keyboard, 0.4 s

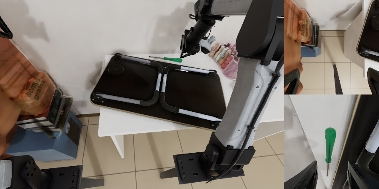R 223 375 532, -12 94 31, -7 31 -95, 44. L -336 156 258, -5 91 42, 99 0 11, 98. Camera 460, 4 82 58, 100 -5 0

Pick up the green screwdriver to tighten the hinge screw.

R> a1 f7 w2 x1
